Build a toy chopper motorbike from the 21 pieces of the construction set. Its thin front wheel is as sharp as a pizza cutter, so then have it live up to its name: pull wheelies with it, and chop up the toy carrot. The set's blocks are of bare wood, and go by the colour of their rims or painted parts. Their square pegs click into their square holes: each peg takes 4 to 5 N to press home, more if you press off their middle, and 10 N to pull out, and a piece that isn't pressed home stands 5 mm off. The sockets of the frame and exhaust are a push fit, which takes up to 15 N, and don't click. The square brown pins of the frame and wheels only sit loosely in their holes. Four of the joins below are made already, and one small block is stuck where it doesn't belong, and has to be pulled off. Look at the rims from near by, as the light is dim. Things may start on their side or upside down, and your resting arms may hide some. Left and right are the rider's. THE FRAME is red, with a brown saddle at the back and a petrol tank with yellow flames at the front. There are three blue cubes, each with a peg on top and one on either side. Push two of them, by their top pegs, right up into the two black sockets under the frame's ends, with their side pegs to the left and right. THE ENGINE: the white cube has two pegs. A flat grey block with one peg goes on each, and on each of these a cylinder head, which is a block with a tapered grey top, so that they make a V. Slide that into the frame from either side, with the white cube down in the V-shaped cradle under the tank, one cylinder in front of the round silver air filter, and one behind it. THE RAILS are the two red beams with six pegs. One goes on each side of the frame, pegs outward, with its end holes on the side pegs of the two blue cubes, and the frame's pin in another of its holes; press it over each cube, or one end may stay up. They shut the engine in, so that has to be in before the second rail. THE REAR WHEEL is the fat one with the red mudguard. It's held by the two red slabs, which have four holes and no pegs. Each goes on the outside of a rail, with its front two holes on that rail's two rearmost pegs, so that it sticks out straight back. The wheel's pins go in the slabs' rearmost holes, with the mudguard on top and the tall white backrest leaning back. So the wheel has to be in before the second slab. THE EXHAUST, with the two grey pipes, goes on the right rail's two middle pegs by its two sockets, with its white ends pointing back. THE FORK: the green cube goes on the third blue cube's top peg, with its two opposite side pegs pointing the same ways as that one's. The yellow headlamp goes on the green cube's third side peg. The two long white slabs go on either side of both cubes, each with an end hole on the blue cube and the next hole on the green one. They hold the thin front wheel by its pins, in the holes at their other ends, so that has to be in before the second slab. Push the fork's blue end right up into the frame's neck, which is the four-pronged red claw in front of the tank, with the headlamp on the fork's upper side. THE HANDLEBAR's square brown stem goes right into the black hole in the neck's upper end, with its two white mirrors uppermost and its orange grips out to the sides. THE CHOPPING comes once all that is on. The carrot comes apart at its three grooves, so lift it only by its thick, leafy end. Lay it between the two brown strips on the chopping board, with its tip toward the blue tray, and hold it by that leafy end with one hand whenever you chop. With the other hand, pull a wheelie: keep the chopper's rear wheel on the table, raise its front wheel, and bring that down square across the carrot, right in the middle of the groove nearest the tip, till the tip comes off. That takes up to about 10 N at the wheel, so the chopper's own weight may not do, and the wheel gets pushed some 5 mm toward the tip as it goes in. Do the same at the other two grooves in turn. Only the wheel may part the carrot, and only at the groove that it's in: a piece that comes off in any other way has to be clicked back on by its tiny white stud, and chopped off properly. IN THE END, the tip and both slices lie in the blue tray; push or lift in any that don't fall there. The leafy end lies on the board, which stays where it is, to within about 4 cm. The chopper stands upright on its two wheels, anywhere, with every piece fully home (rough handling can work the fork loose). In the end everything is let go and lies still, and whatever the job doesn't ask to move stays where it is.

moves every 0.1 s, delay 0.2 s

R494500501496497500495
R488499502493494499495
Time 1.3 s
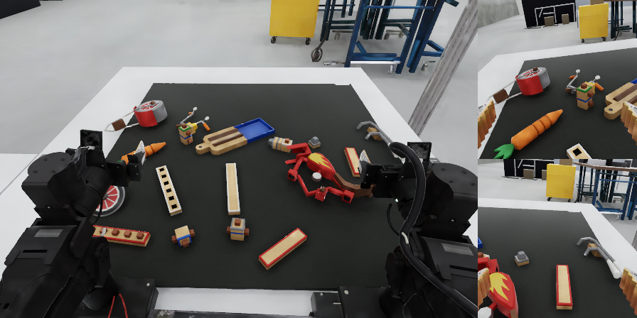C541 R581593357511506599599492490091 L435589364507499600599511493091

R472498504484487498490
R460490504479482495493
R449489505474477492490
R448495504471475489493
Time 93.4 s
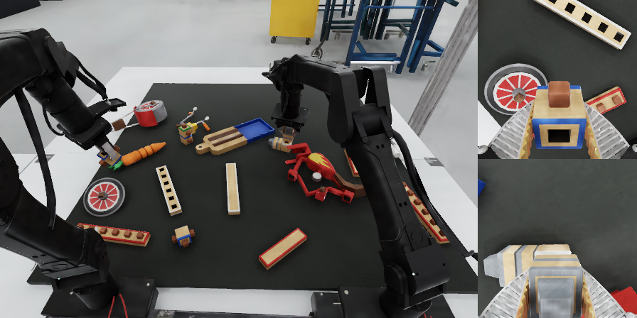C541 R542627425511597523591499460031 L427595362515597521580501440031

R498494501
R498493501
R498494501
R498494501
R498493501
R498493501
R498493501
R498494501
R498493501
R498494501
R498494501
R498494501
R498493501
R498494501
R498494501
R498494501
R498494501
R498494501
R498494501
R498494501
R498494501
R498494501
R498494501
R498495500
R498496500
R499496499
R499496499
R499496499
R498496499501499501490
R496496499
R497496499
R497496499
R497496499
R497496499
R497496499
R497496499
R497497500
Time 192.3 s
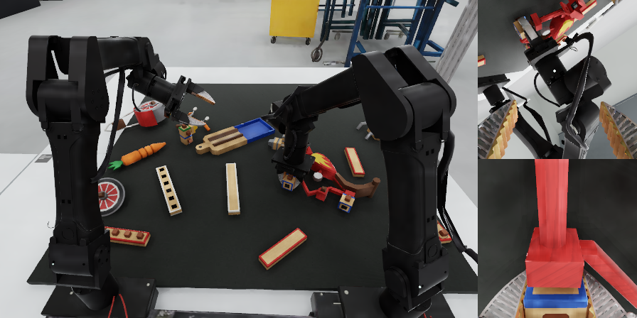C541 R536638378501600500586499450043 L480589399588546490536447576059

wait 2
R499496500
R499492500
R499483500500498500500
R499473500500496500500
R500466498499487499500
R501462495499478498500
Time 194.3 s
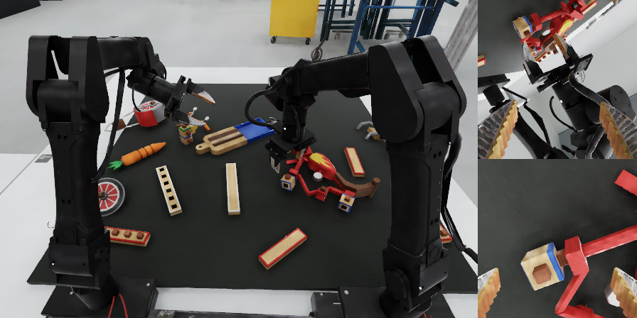C541 R534623383503600507574493567077 L480589399588546490536447576059

R497515497498480497500
R498515495497488498500
R498515494497493498500
R499515493496496498500
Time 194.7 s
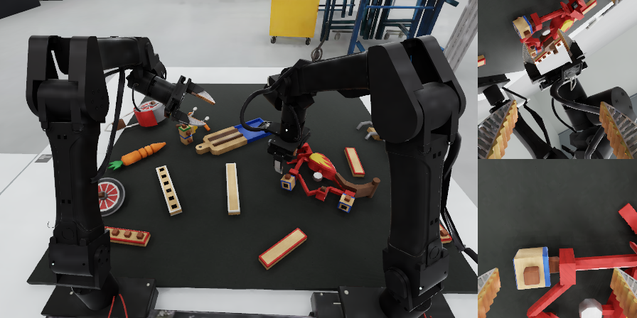C541 R534622385503599510557490582077 L480589399588546490536447576059

R499515492496497498500
R499515492496498498500
R499515492496499498500
R499515492496499498500
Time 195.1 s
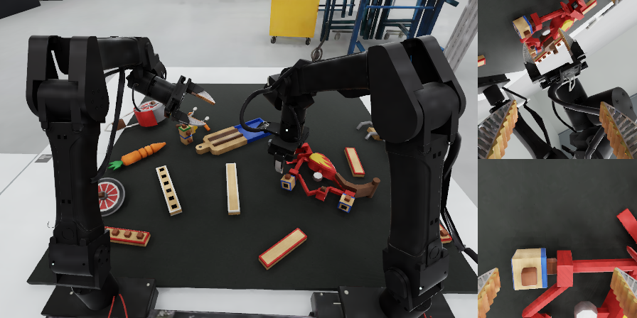C541 R533622385503599510554489584077 L480589399588546490536447576059

R499515492496499498500
R499515492496499498500
R499515492496499498500
R499515492496499498500
R499514492496499499500
R500511494497500499500
R500505497
hold
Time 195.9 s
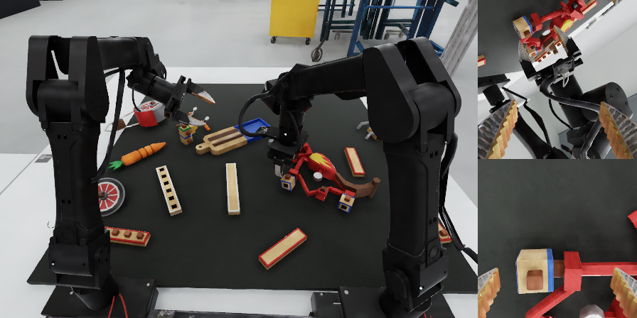C541 R533626383505600507552491585077 L480589399588546490536447576059

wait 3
R500504499
R500507500
R499515501501500500500
R499521501
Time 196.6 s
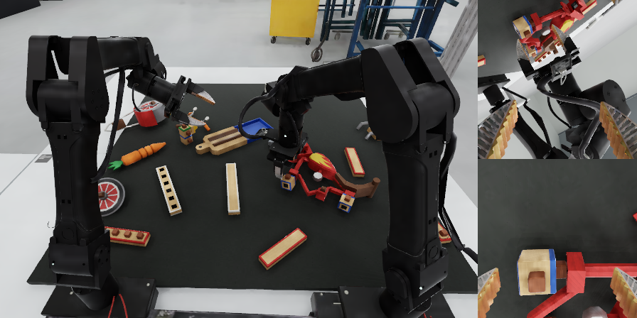C541 R533626383505600507552491585077 L480589399588546490536447576059

R499517502
R498514505
R498511507503500500500
R499511505
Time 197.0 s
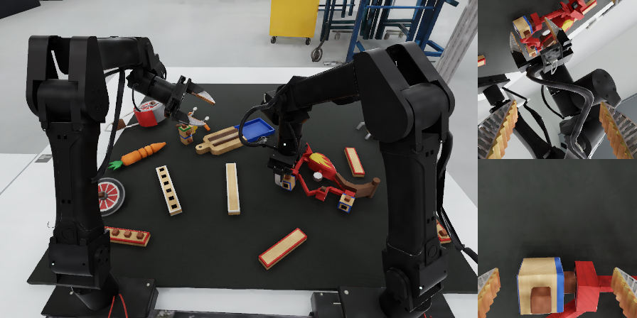C541 R533633383505600507552491585077 L480589399588546490536447576059

R500510503
R500508503
R500508504
R500509503
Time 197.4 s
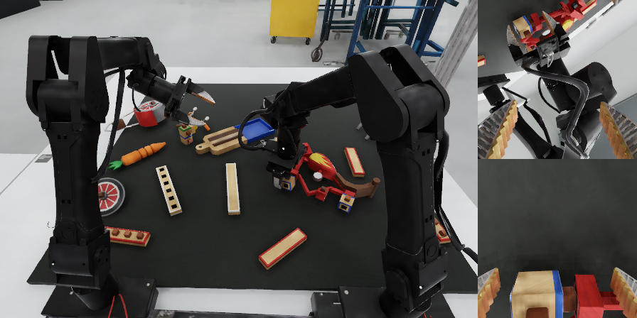C541 R533636383506600508552490585077 L480589399588546490536447576059

R501507503
R501506502
R501504503
R501503502
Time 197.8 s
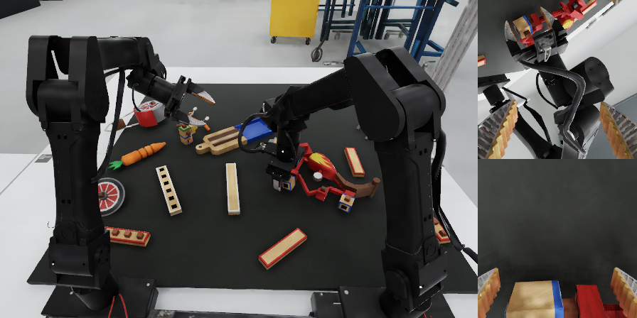C541 R533638383505600508552490585077 L480589399588546490536447576059

R501502501
R502502501
R502501501
R502501501
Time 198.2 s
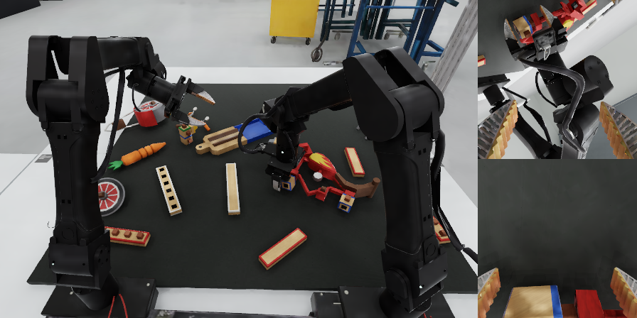C541 R533639384505599509552490585077 L480589399588546490536447576059

R502501501
R502501501
R502501501
R502501501
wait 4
R501499500
hold
hold
hold
R501499499500500500460
R501499499500500500460
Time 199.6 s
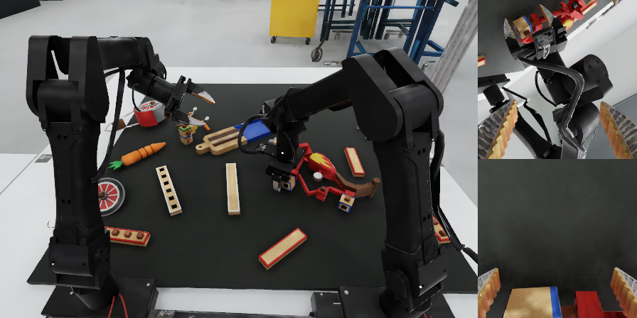C541 R533639384506599509552490585077 L480589399588546490536447576059

R500499499500500500460
R500499499500500500460
R500499499500500500460
R500499500500500500460
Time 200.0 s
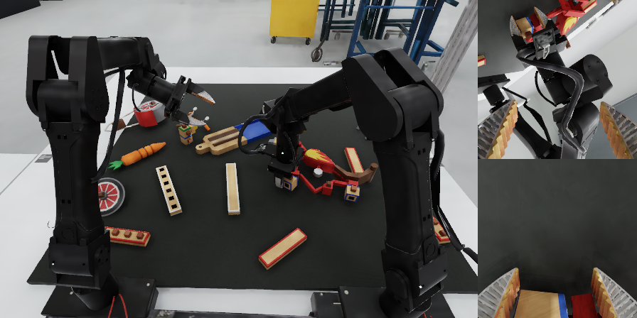C541 R533639384506599509552489585050 L480589399588546490536447576059

hold
hold
hold
hold
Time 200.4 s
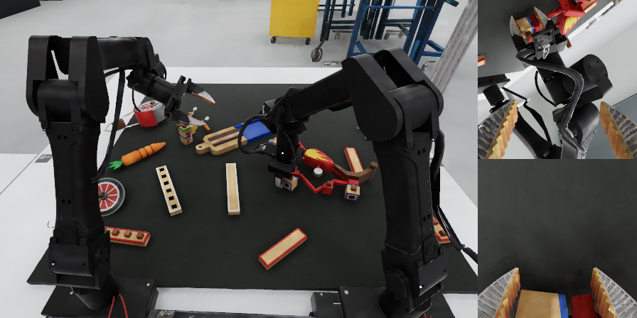C541 R533639384506599509551489585049 L480589399588546490536447576059

hold
hold
hold
hold
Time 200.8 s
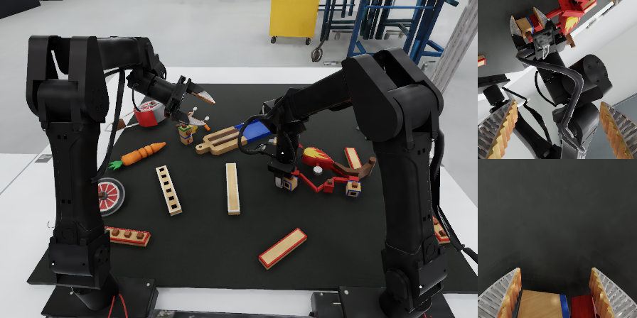C541 R533639384506599509551489585048 L480589399588546490536447576059

hold
hold
R500499500500500500528
R500499500500500500528
R500499500501500500524
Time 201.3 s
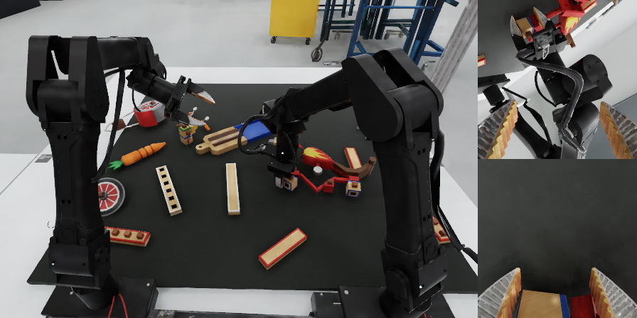C541 R533639384506599509551489585050 L480589399588546490536447576059

hold
hold
hold
R500496500
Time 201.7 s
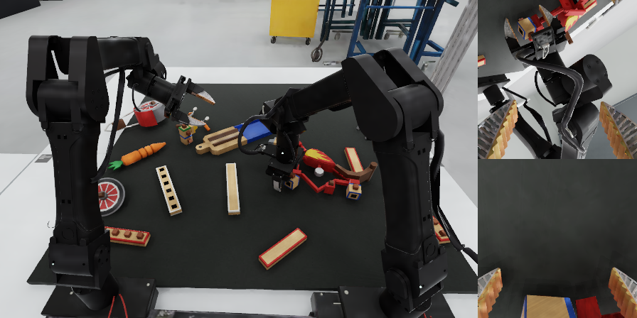C541 R533639384506599509551489585075 L480589399588546490536447576059

R500493500
R500486499
R500478499
R503472498500498501500
R505465496500497501500
R510465494501494501506
R513468494502492501506
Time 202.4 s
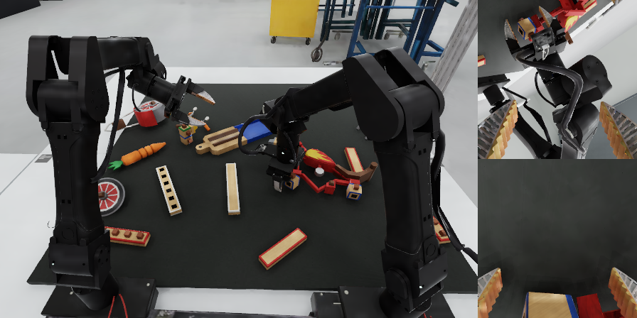C541 R534638383507599508551490585075 L480589399588546490536447576059

R513475494501492501500
R514483490499491500500
R513489489499492500500
R512489488499492501500
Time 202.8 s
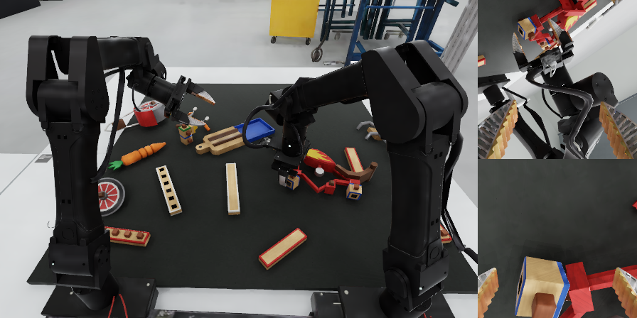C541 R537631382506599511545488588080 L480589399588546490536447576059

R511487491500493501500
R507486495501494502500
R506487495501494502500
R507489494500494502500
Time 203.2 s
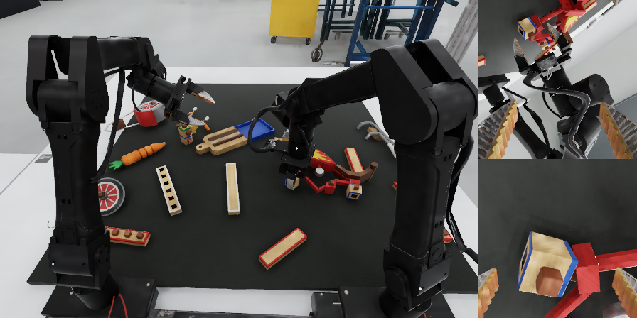C541 R540631379506599510539489591080 L480589399588546490536447576059

R505489496501496502500
R503489498501497503500
R500489499501498503500
R500490499501499503500
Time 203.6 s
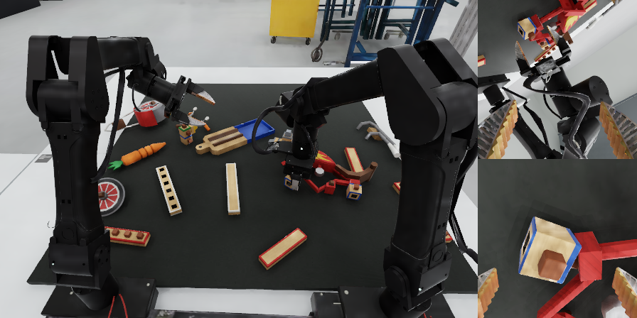C541 R542630378507599509535489593080 L480589399588546490536447576059

R500490500501499503500
R500490500501499503500
R500490500501500503500
R499490499501500503500
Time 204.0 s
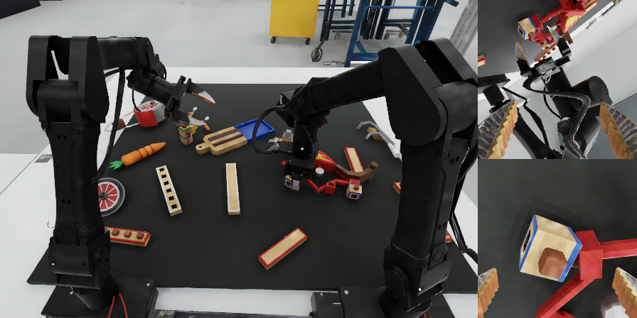C541 R542630378507599509535489593080 L480589399588546490536447576059

R499490499501500503500
R499490499501500503500
R499490500501500503500
R499490499501500503500
R499491499
R499493499
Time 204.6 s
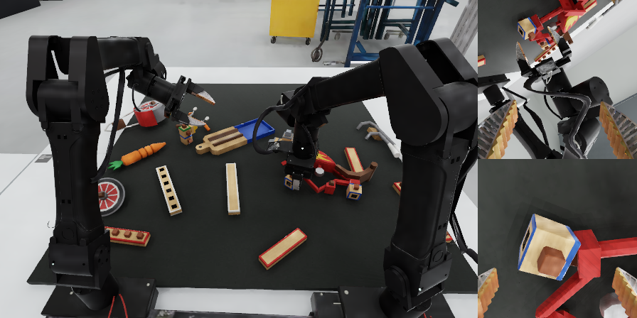C541 R542630378506599510535488593080 L480589399588546490536447576059

R500494499
R500494499
R499494498
R499493498
R499494498
R499494498
R499494498
R499494498
R499494498
R499494498
R499497498
R499499497
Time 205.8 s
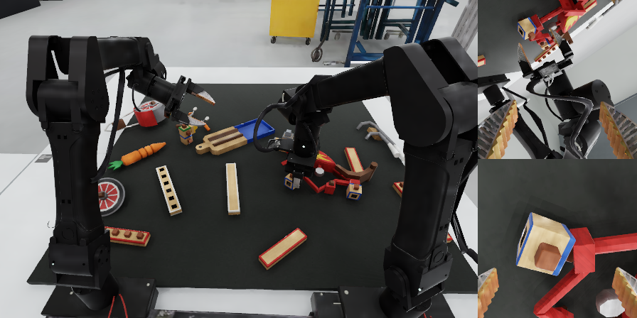C541 R542628379505599512535487593080 L480589399588546490536447576059

R499500497
R499500497
R500501497
R506496494498501501500 L498500504505502502500
R512491491498503502500 L496500507510503503500
R528478482498508505500 L490502515521508507494
R539468476497512508500 L484505523531512511494
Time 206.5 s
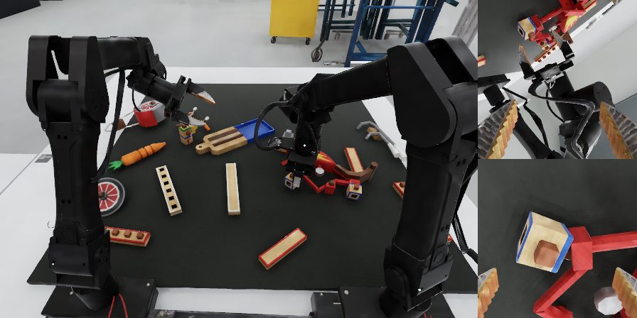C541 R543627378504599512536488593080 L480589399588546490537446576059

R549460469497514510500 L478509530540517515493
R551458465497515511500 L474514531543519518500
R550460459497514512500 L472519532545522521494
R548462457496514512500 L472522532546524523500
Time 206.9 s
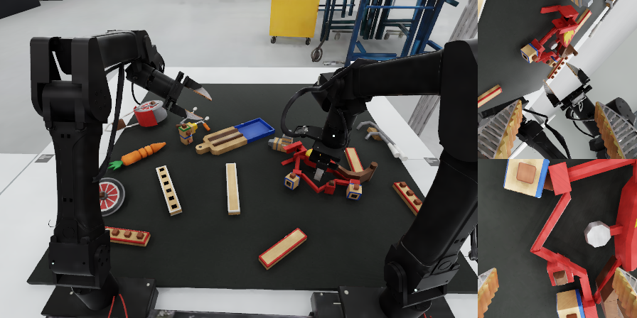C541 R558616373499599514551488585080 L477589406584554495548430553051

R544464458497512512500 L471525536546526524494
R540466461498511512500 L470526540547527525500
R526472470499506511500 L469528544548528527495
R515476480500503509500 L468530545548529528500
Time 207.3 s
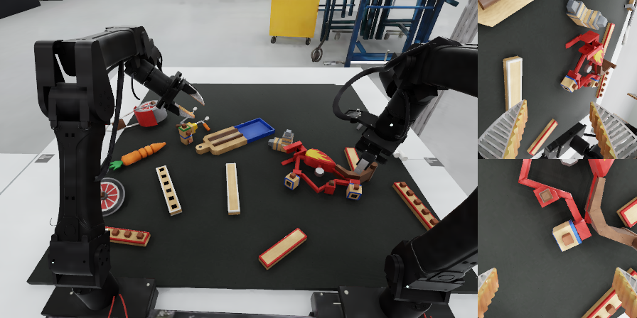C541 R577602362492598518568492573080 L471595413573568502567427511044

R502484491500499506500 L468532548547529530500
R496489497500497505500 L468537549545529532500
R495492501501497503500 L467542548540528533500
R496492503501498503500 L468543547538527533500
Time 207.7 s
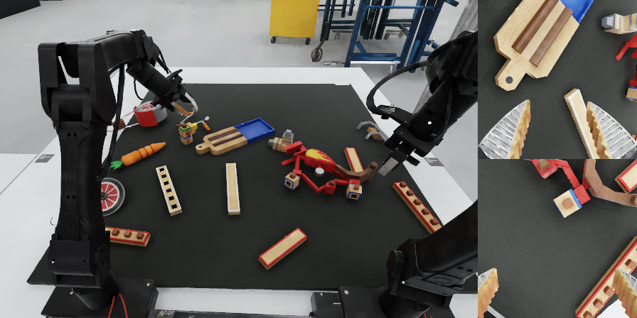C541 R584597354487598517573498568080 L463604423557580517578453459040

R497492504 L473534541531522529500
R498492504 L478525534525517524500
R498493504 L484513528519511516500
R498493504 L489507521513506511500
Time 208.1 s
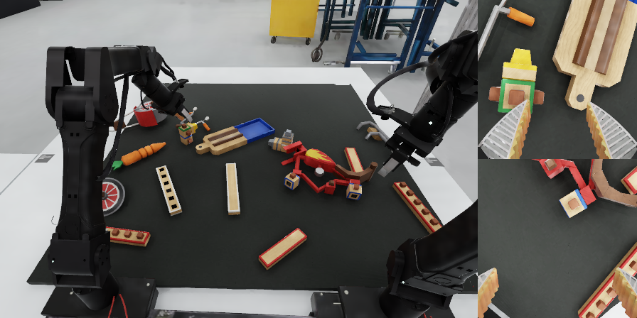C541 R584597354486598517572499569080 L457615430544586527574482435040

R498493505 L492504515509503508500
R498493505 L493504512506501506500
R498493505 L494504511505501505500
R498493505 L495504510504500504500
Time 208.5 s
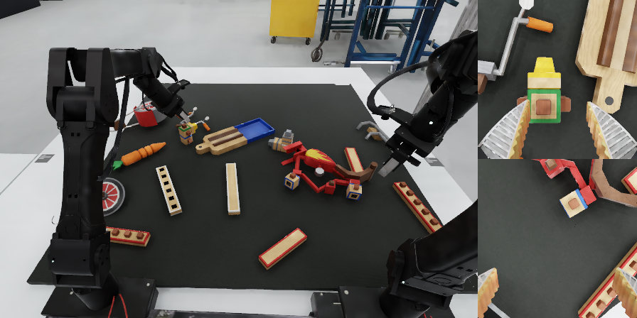C541 R584597354485598517572499569080 L455617434539586532570495428040

R498493505 L495504510504500504500
R498495504 L495504510504500504500
R499499502 L495503510505500504500
L495503510505500504500
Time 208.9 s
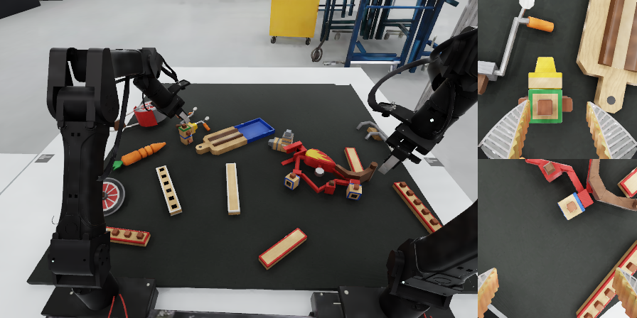C541 R583595355485597519572498569080 L455617434539586532569495428040

L495503510504499504500
L495503509504499504500
L495503509504499504500
L495503509504499504500
